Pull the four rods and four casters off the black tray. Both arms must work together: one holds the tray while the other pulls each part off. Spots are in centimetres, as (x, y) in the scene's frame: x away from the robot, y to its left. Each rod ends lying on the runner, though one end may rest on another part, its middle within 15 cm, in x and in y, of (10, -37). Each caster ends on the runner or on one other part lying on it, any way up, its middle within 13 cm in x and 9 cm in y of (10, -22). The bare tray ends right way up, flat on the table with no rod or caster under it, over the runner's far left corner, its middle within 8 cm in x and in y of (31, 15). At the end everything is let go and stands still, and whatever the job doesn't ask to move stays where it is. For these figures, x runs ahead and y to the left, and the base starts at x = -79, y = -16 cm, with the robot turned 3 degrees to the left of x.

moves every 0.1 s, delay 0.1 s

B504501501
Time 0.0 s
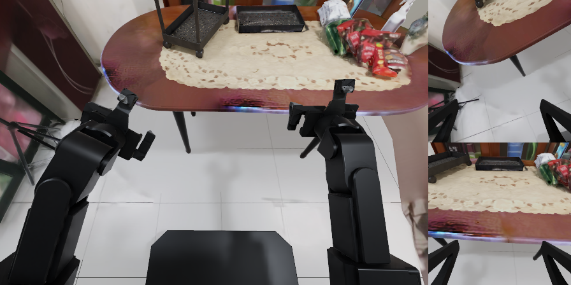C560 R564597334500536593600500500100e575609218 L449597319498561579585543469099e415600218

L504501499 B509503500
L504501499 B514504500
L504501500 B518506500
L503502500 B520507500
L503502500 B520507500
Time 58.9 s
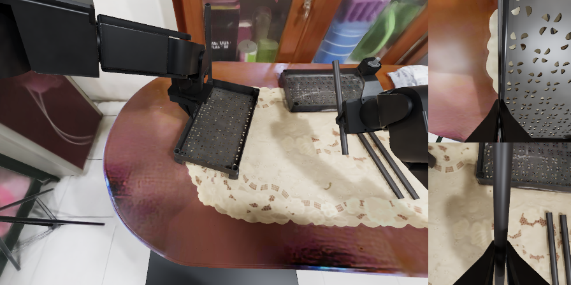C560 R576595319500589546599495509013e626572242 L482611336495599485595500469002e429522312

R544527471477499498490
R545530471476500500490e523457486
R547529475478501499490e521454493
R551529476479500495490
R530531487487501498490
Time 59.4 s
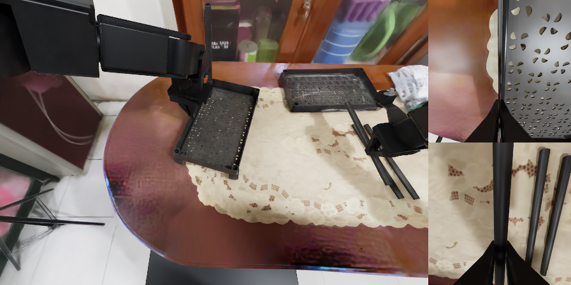C560 R596608303499600509599500516013e638552235 L482611336495599485595500469002e429522312

R515534494493502499490
R505529494496501500490e500496509
R501524496e500494511
R503510498
R508500506
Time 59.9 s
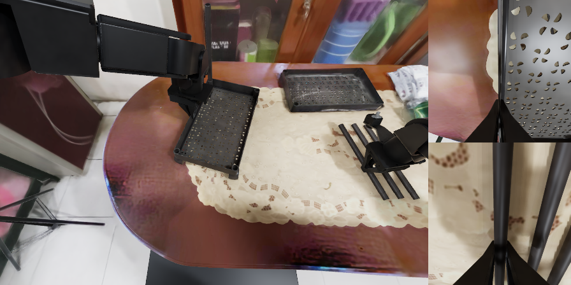C560 R599621299498600499599502516013e639549236 L482611336495599485595500469002e429522312

R506497505500501498522
R505496504500501498522e502489507
R504491505501500499518e504484508
R504484503
R500471505502499500523
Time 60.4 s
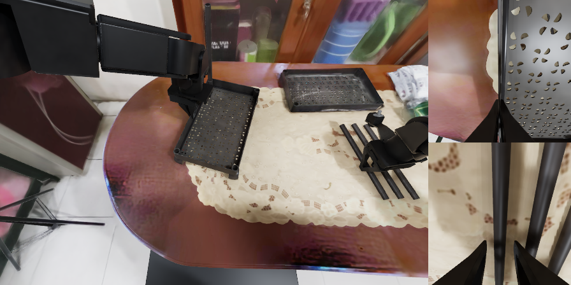C560 R601621300499600499599501515033e640546238 L482611336495599485595500469002e429522312

R490461508504497503523
R474458521511493508513
R463462532517490511500e501491508
R455470533518489513500e498500511
R454475531517488513500
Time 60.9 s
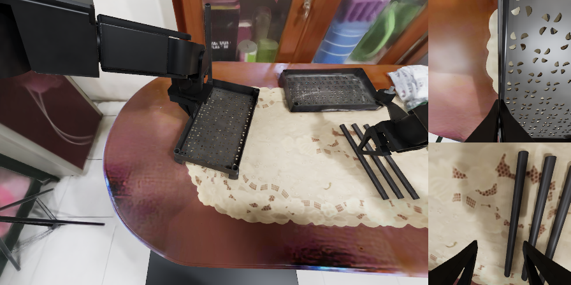C560 R592606308488598513597508523055e641542239 L482611336495599485595500469002e429522312

R450480529516488515500
R449478532517488515500
R453475534518489515500
R456476535518490515500
R459479535516491514500
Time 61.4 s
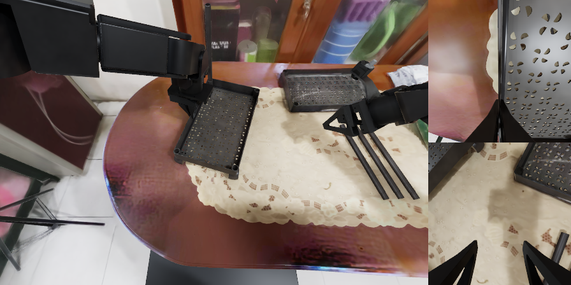C560 R568597322459584535585521549055e637550245 L482611336495599485595500469002e429522312

R460479536516491513500
R460478537517491513500
R461479537517491513500
R461480537517491513500
R461480538516491513500
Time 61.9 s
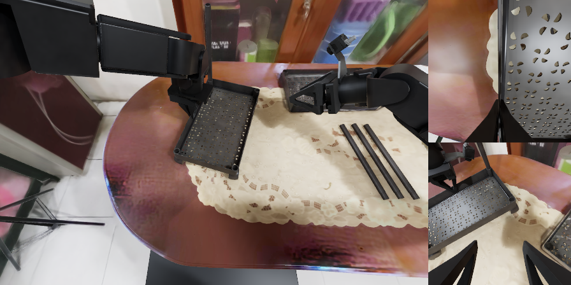C560 R546587336432557546567522571055e628562255 L482611336495599485595500469002e429522312

R461482537515491513500
R461483537515492513500
R459486536515492512500
R458486536515491512500
R457487535512492511500
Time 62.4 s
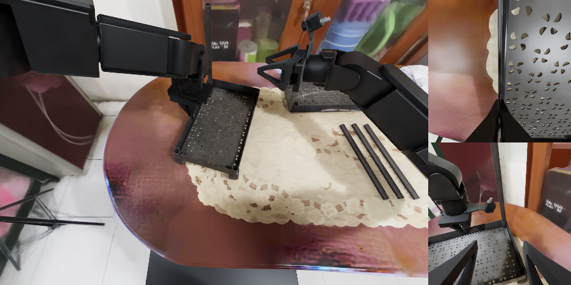C560 R524577351413523544547512587055e613570270 L482611336495599485595500469002e429522312

R458490535510494508500
R457494530508495506500
R457497527505496504500
R460499522504497502500
R462500519503498501500
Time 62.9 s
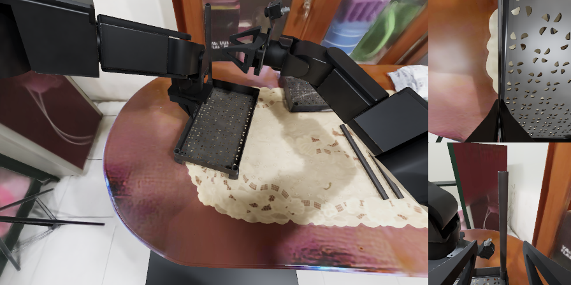C560 R503573364407502536536503593055e595572286 L482611336495599485595500469002e429522312

R472500514
R481499510501499500500
R492499507
R498499506
R498498503
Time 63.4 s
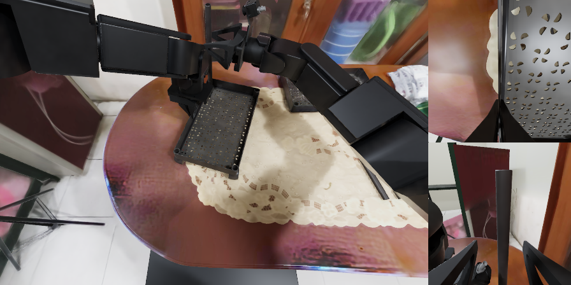C560 R494573368406499535535502594055e585571292 L482611336495599485595500469002e429522312

R497497502
R497496503
R497496502
R498496502
R498498501
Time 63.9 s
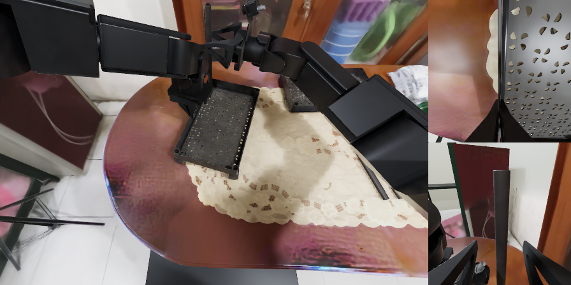C560 R494573369406499535535502594055e585570292 L482611336495599485595500469002e429522312

R498498501
R498498501
R498498501
R498498501
R499498501
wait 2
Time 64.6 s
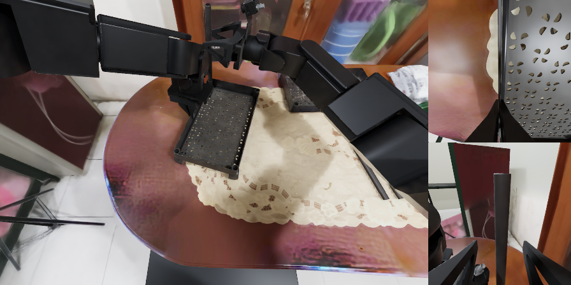C560 R493572369406500535535501594055e585570293 L482611336495599485595500469002e429522312

hold
R498500501500500500485
R496500502500500500485
R495499502500500500492
R495499502
R497499501
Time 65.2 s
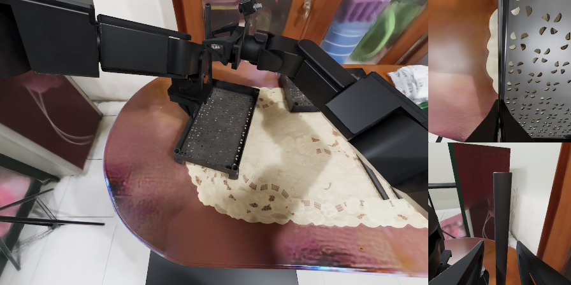C560 R492573369406500535534501594039e584569294 L482611336495599485595500469002e429522312

hold
R499500500500500500460
R499500501500500500460
R499500501500500500475
R499500500500500500488
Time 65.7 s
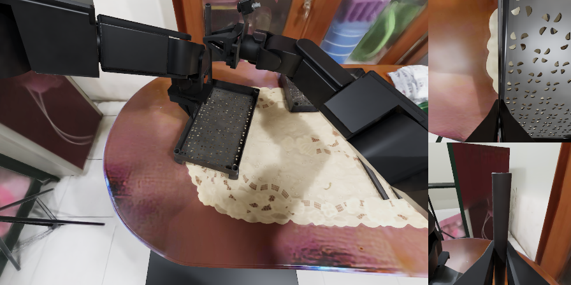C560 R491573370406500535535501594013e583569294 L482611336495599485595500469002e429522312

R499498499500499500488
R499496499500498500488
R499493499500494500490
R499490499500491501490
R498487500500489501490
R498485500500487502490
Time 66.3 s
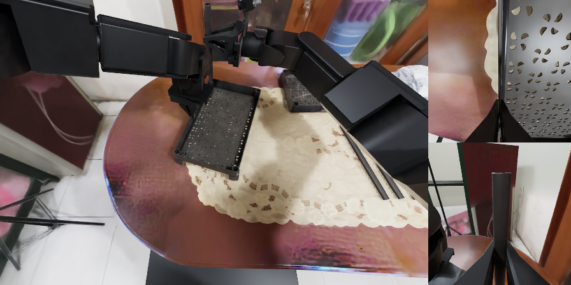C560 R491572369403502525526500597013e582565297 L482611336496599485595500469002e429522312

R498485501500487502490
R497484502500488501490
R496484503500501502490
R497484504501512502490
R500484495502515505490 L499501497
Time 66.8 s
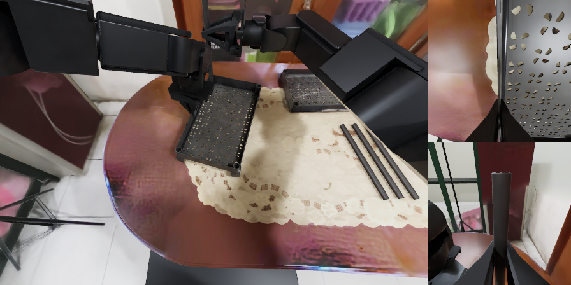C560 R490569371401505516516501599013e578556303 L482610337496599487595500470002e429521312

R503484492502514505490 L500503496
R502482492503513505490 L500502496
R502482492502512505490 L500502497
R501481491503511504490 L500502497
R500481491503510504490 L500502497
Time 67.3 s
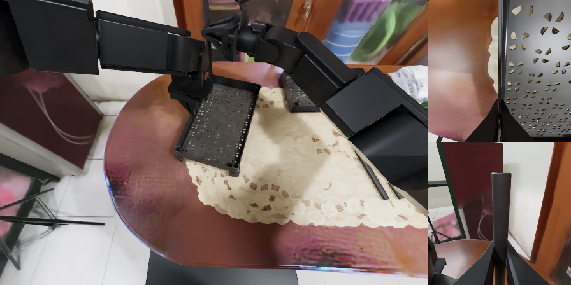C560 R491569372410504543543502590013e583569294 L482610337496599487595500470002e429521312

R499485491503504503490 L501501498
R500496492 L502498500
R503502496 L502498500
R503503497 L501498500
R503503496 L501498500
R503503496 L502498500
R503503496 L501498500
R502502496 L502498500
R502502496 L502498500
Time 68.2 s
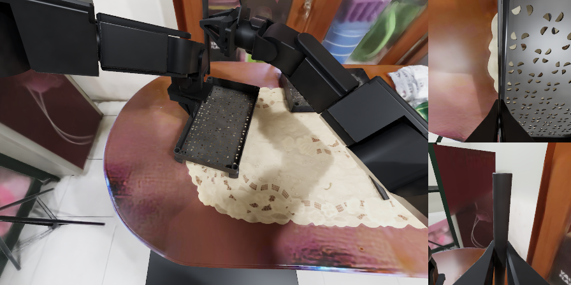C560 R490563371412500548548500588013e584572292 L482611337495599486595500470002e429521312

R502501498 L502498500
R502500498 L501498500
R502500499 L501498500
R502500498 L501498500
R503500499 L501498500
R503499499 L501498500
R502500499 L502498500
R502500499 L502498500
R502500499
R503500499
R503494498
R503489498
R518486493
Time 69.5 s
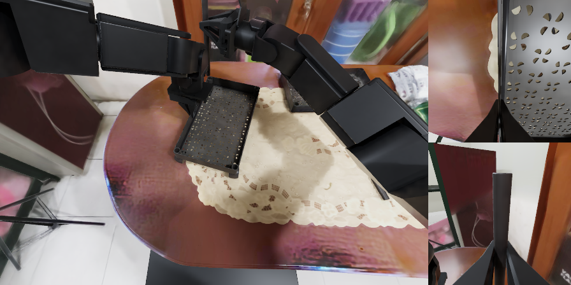C560 R490564370412501548548500588013e585572291 L482611337495599486595500470002e429521312

R534486490
R554492486498503499490
R561499481495504497490
R555505474490506493490
R548509473486508490490
